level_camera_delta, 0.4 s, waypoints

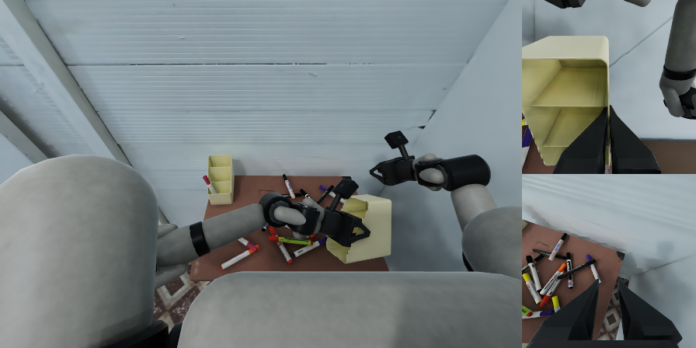R 371 452 451, -23 70 67, 94 0 33, 29. L 253 448 234, 93 38 -4, 24 -65 -73, 2. Base. Camera 641, 0 72 70, 100 0 0

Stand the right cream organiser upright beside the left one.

R500500500500500500501 L433485518540529512498 B500500500
